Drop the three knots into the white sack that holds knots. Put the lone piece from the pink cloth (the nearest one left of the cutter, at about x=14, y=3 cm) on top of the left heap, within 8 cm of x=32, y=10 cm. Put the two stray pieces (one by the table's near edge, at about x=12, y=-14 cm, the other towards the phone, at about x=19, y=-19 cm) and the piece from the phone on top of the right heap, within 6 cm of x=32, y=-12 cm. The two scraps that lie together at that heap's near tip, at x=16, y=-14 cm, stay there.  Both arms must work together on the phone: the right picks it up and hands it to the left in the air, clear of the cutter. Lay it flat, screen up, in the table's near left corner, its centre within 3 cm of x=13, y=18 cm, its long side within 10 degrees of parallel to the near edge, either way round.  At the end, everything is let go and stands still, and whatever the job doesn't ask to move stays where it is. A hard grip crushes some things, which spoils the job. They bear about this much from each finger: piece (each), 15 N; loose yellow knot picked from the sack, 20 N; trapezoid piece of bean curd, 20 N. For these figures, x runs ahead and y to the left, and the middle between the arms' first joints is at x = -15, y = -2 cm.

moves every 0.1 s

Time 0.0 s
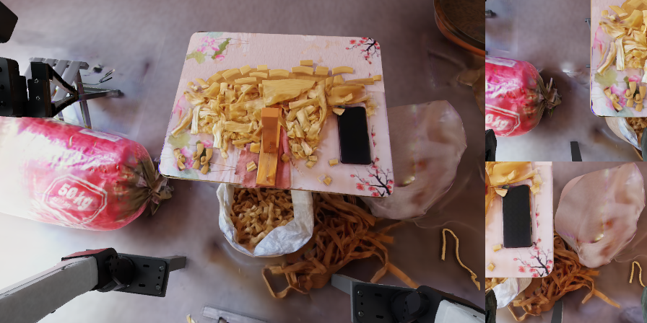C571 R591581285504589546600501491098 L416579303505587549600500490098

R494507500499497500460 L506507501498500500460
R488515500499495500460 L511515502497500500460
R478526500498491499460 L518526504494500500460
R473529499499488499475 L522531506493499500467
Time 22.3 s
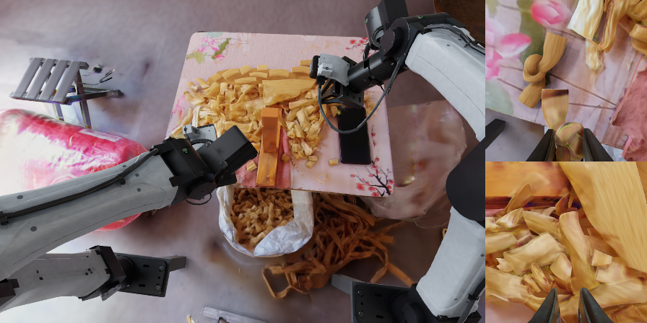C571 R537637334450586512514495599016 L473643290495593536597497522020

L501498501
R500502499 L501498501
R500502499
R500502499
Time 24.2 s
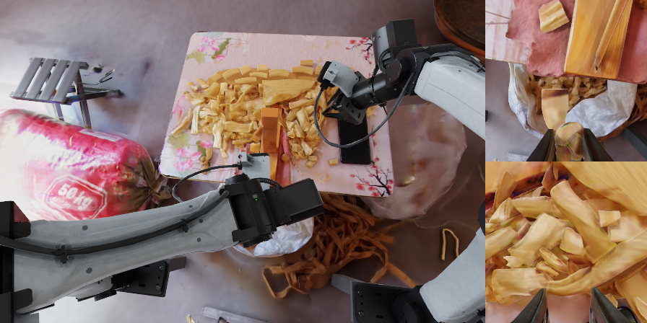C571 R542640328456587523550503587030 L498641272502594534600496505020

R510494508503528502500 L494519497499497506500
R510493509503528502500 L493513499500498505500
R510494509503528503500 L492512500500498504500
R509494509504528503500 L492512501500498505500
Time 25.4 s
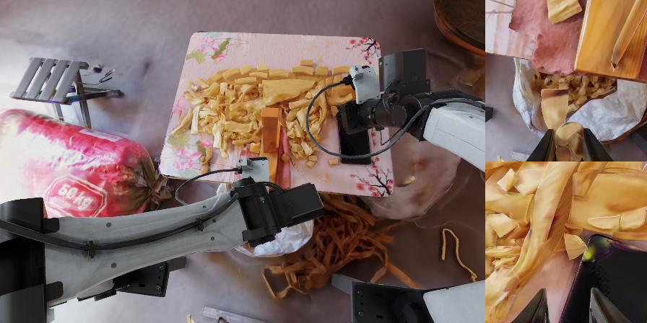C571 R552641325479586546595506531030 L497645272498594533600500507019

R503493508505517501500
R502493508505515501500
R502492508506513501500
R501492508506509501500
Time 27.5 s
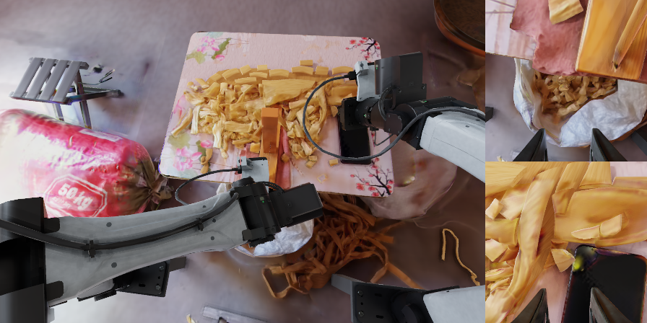C571 R553639328487582556598503518030 L496646272497594533600500507031

R502503498504482494500 L490488508503504496500
R503506496503484495500 L479485517505507496500
R502507495503485496500 L475481525506510494500
R501507495503486496500 L474483528507512495500
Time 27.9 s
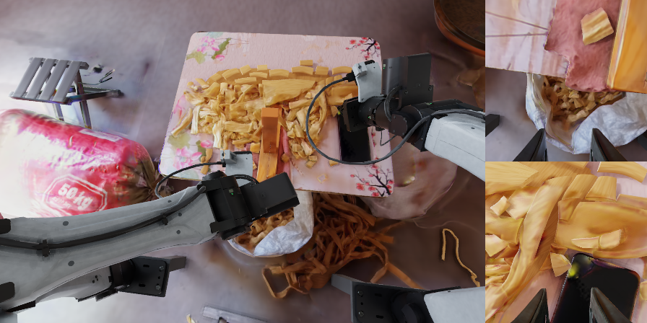C571 R553638329484580558595497531030 L487644276500593536600499504031

R500507495502488497500 L473487529508514496500
R500506495501490498500 L475490529508516496500
R500506495501491499500 L475491530508518496500
R501507494500494499500 L489491521506515496500
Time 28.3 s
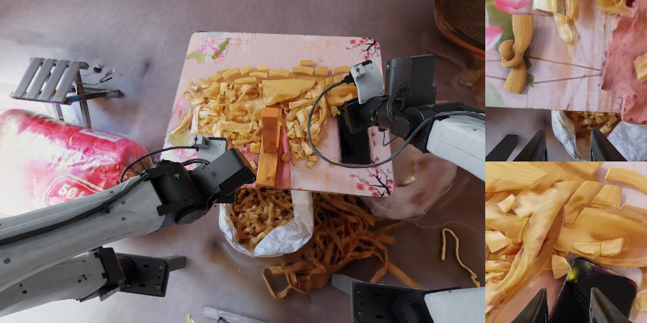C571 R553638329481578559592493538030 L474642285504591541600498495031

R501508493499496500500 L494491519505515495508
R501507493498497500500 L495491518505515495508
R501507493498497500500 L490493518504514495500
R501507493498498501500 L491491517505512495500
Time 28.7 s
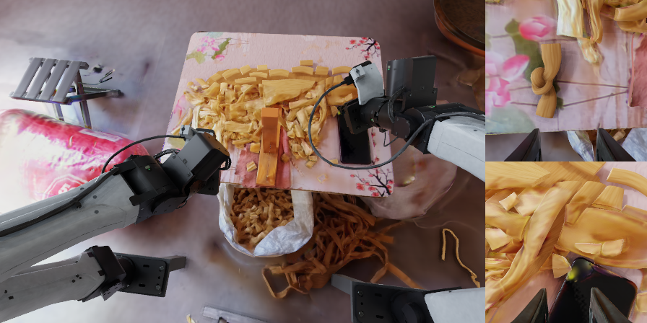C571 R553638329480578559591493540030 L467642290508590543599498486038

R501507494 L498491514505512495500
R500505496 L504492510504511495500
R499502499 L505492509503509495500
L505492509503508495500
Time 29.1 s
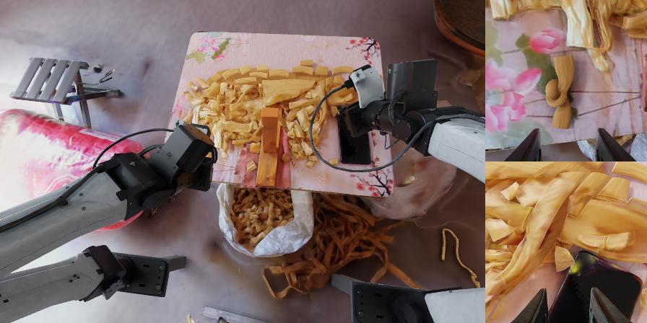C571 R553639327479579558591494541030 L464642293511589543598498479038

L503491509504507495500
L503491508504507495500
L503491508504507495500
L503491509504506494500
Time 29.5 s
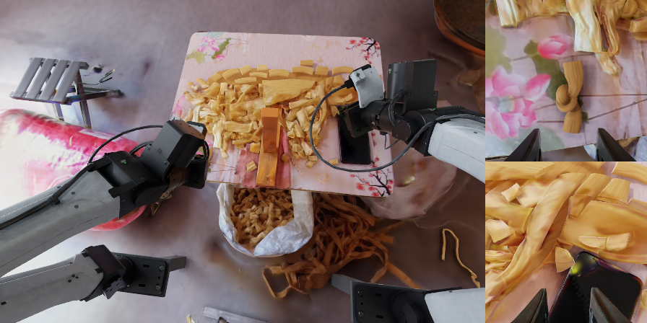C571 R553639328479579558591494541030 L462642294513589544597497476038

L505492508503505495500
L507492506503505495500
L510491505503505495500
L510491505503504495500
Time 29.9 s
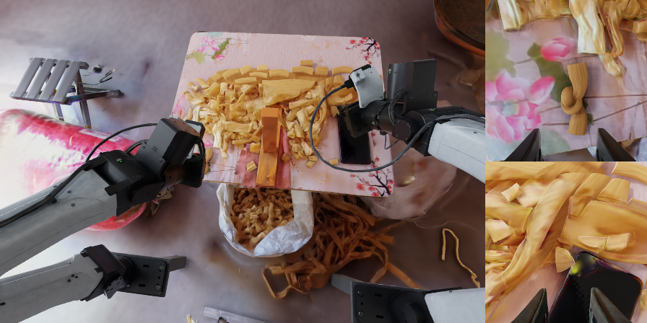C571 R553639328479579558591494541030 L461642295514589543596497474038

L509491505503503495500
L509491505503502495500
L508492504503502496500
L506494503502501497500
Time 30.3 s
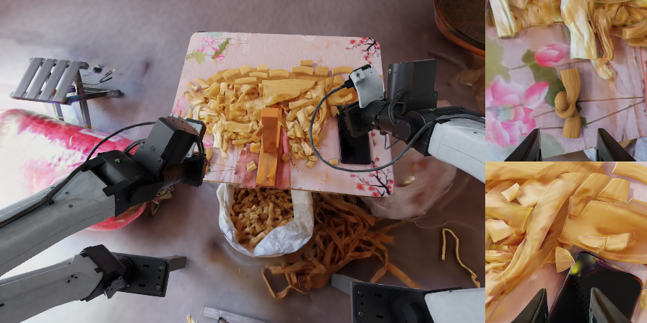C571 R553639328479579558591494541030 L463641296518588544596495472038

L504496502
L502498501
L501498501
L501498501
L501498501
L501498501
L501498501
L501498501
L501498501
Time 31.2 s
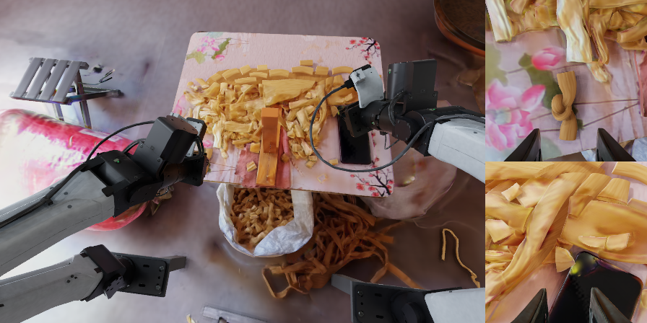C571 R553639328479579558591494541030 L464640296519587545596494472038

hold
hold
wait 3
R494510505498498499500 L499512502497500503500
R490518508497497499500 L500520504494500505500
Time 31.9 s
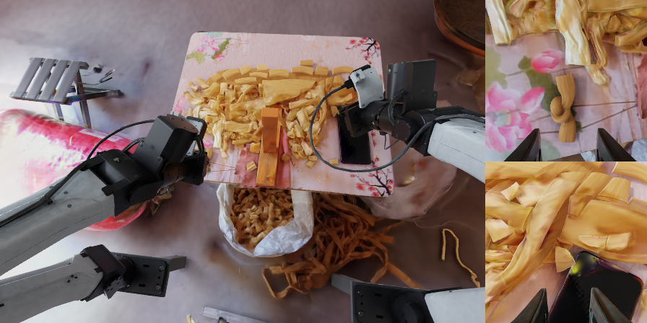C571 R553641328479579557591495541030 L464640297519588544596494472038

R487521511496497499500 L501525505493500506500
R489517514497497499500 L500525505493500506500
R489507517 L500520506494500505500
R491503517501498500500 L500517507495500504500
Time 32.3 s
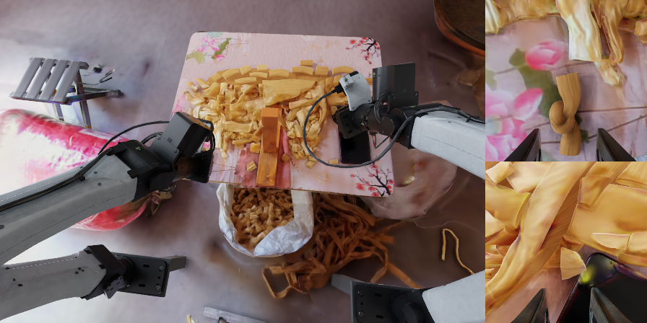C571 R552649329479583552590496543030 L464647298513592538596498472038

R493504514500498500500 L500515506496500504500
R493504512 L499515503496500503500
R495503511 L499513502497500503500
R496503511500499499500 L499513502497500503500
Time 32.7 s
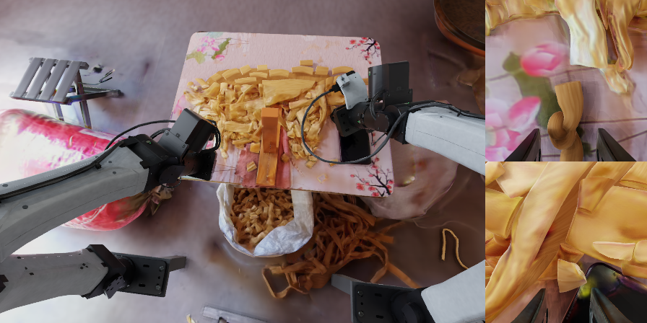C571 R551651331479584551590497543030 L465650299511593535596499473038

R498502512 L499512503497500503500
R499501512 L499511503497500503500
R498500509 L498509502498500502500
R498500507 L497508501
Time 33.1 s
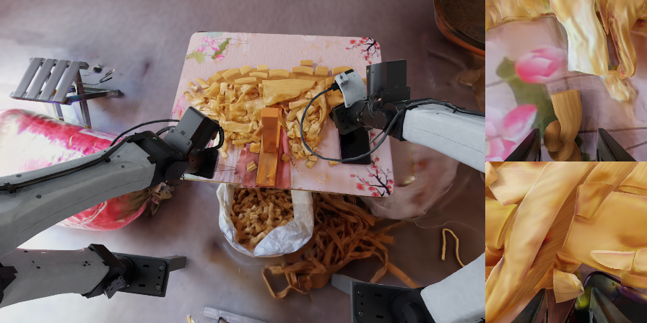C571 R551652333479583551590496543030 L465652300509594533596500473038

R498500506 L496507499
R498500506 L496507499
R498500506 L496507499
R498500505 L496507499
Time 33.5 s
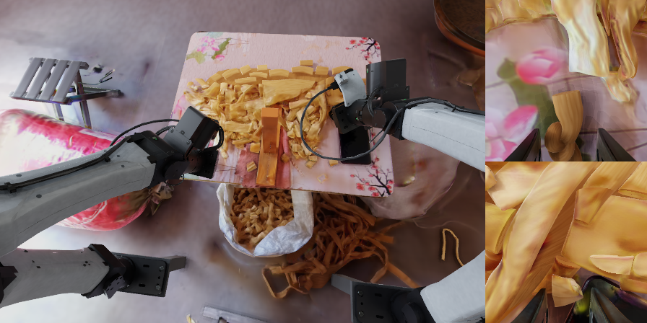C571 R551652334479583551590496543030 L465652300509594533596500473038

R499500503 L497507499
R499500503 L497506498
R499500503 L498503498
R499500503 L498502498
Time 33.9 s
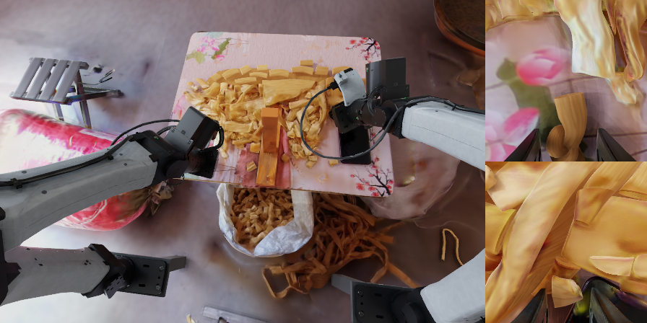C571 R551652334479584550590496544030 L465653300509594533596501473038

R499500503 L498502498
R499500503 L498502498
R499500503 L498502498
R499500503 L499502498
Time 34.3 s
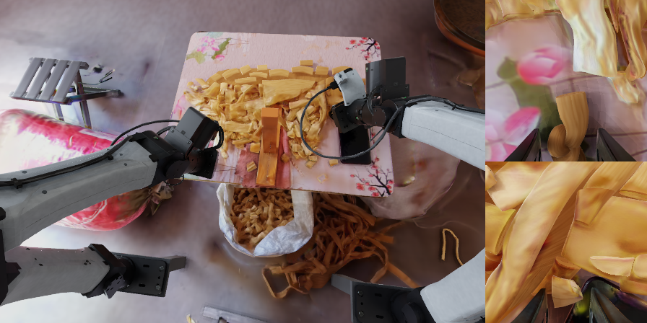C571 R551652334479584550590496544030 L465653300509594533596501473038

R499500502 L499501498
R499499503
R499500503
R499500503
R499500502
R499499504
R498500505
R498499506
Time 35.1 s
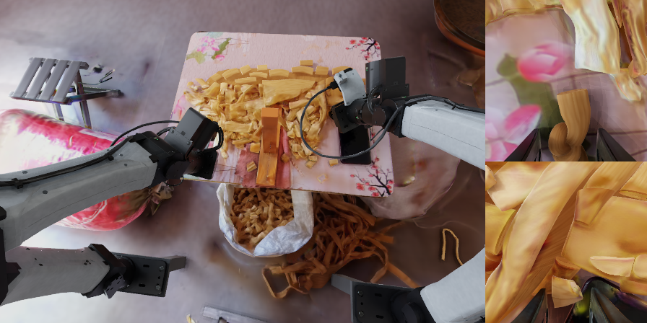C571 R551652334479584550590496544030 L464653300508594532596501473038

R497499507
R498499507
R498499507
R498499507
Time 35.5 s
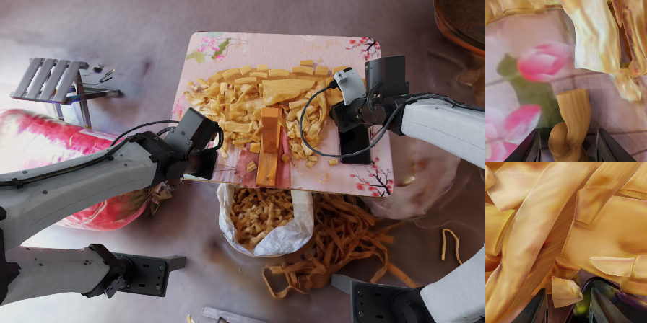C571 R551652334479585549590496544030 L464653300508594532596501473038

R498499507
R498499507
R498499507
R498499507
R498499507
R498499507
R498499507
R497499507
R498499507
R498499507
R499500504
R500500501
hold
R500501501502501501495 L500500500500500500495
R500501501502501501495 L500500500500500500495
R500501501502501501495 L500500500500500500495
R501501501502501501495 L500500500500500500495
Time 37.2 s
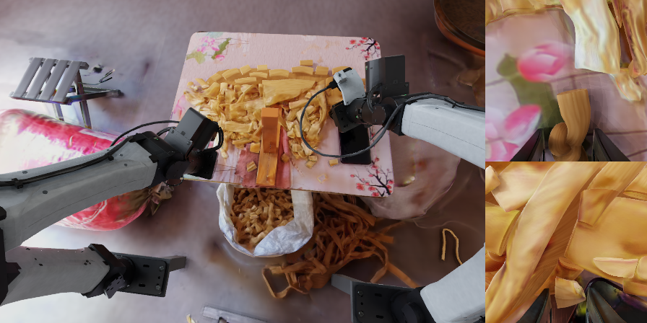C571 R550652334478585549589497545024 L464653300508594532596501473032

R501501501502501500495 L500500500500500500495
R502501501502501500495 L500500500500500500495
R502501502502502500495 L500500500500500500495
R503501502502502499495 L500500500500500500495
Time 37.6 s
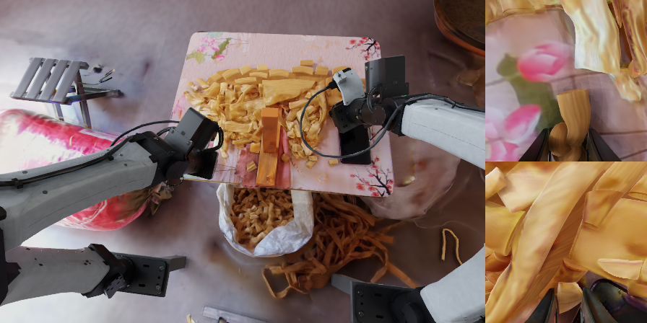C571 R550652333477584549589498546018 L464653300508594532596501473025

R503501502502502499495 L500500500500500500495
R504500502502502499500 L500500500500500500495
R505500502502502499500 L500500500500500500495
R505500502502502499500 L500500500500500500495
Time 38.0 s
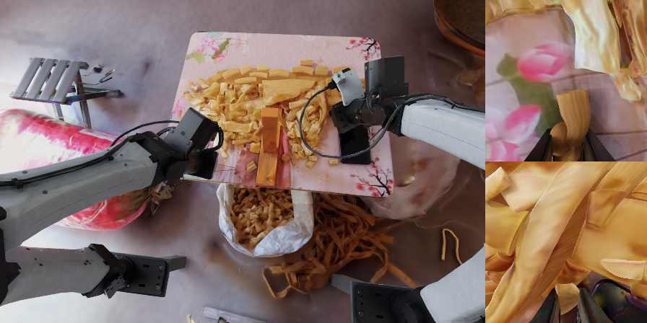C571 R549652333476584548589499546015 L464653300508594532596501473021

R504501502502502499500
R503500502502502499500
R503501502502502499500 L500500500500500500508
R504500502502502499500
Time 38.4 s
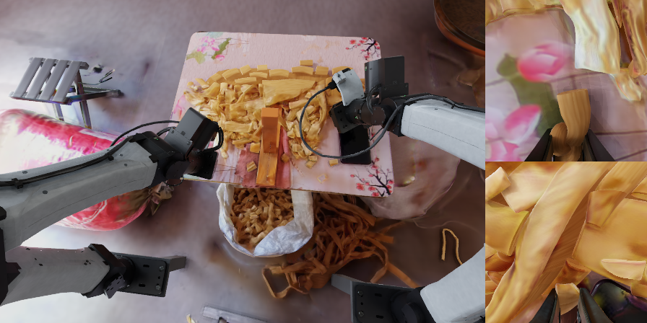C571 R549652333476584548589499546015 L464653300508594532596501473021

R504500502502502499500
R504500502502502499500
R503500502502502499500
R503500502502502499500
R504500502502502499500
R504501502502502499500
R504500502502502499500
R503501502502502499500
R504500502502502499500
R504500502502502499500
R504500502502502499500
R503501502502502499509
R503500502502502499509
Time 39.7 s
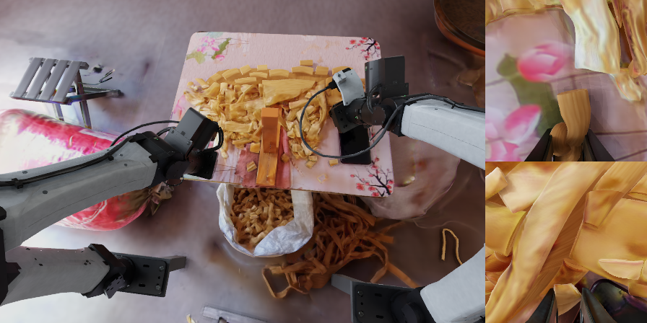C571 R550652334477584549589498545020 L464653300508594532596501473021

R503501502502502499506
R502501501
R502501501
hold
R503491497503501500500
R505481494505502500500
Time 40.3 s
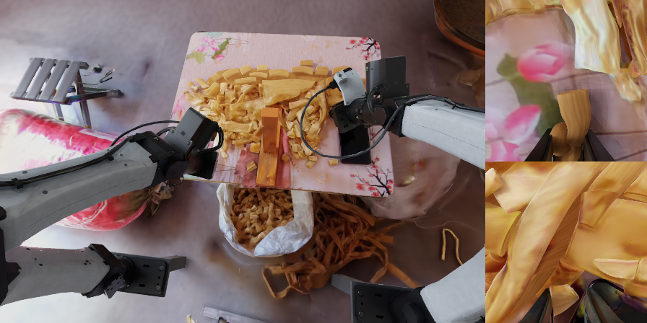C571 R550652334477584550589497545024 L464653300508594532596501473021

R505474492503499499500
R505468490499496497500
R503467491493491495500
R501468492487486492500
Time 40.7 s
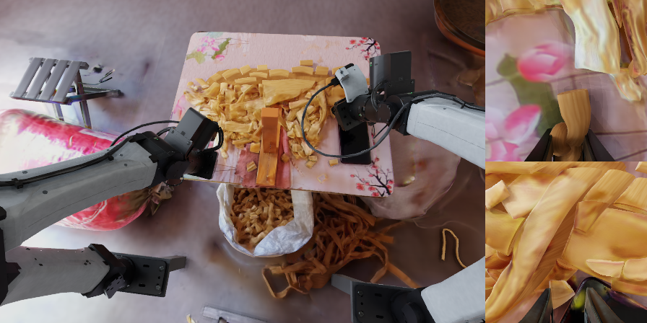C571 R551646335479584551588493548024 L464653300508594532596501473021

R502472491483483490500
R503486483477482488500
R504501472472481485500
R505506465469481484500
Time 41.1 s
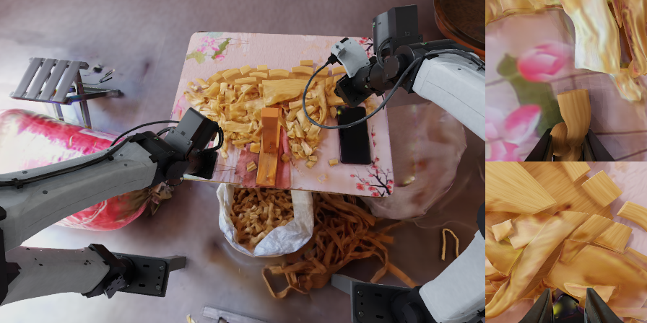C571 R551637341482590540578489561024 L464653300508594532596501473021

R506503464473484486500
R506499465477487488500
R503499465481490492500
R502499468485493495500
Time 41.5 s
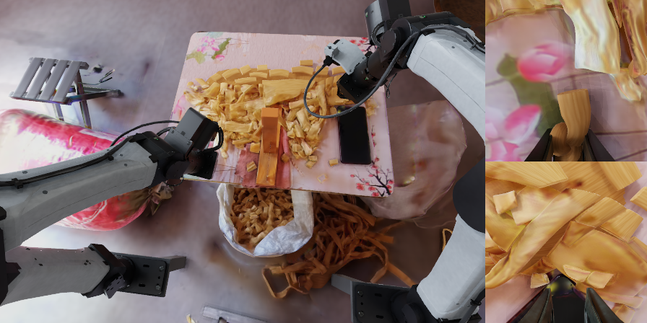C571 R552637339488596526570489571024 L464653300508594532596501473021

R501500472488496497500
R501499475490497498500
R500498478491498499500
R500498479492498499500
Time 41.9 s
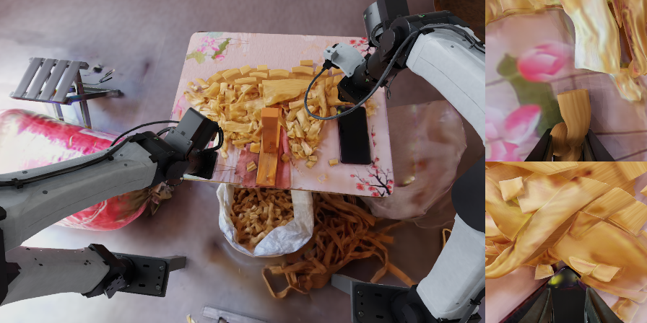C571 R552638337489597523569491572024 L464653300508594532596501473021

R500497482493498499500
R500496485494499500500
R500495489496500500500
R500495494
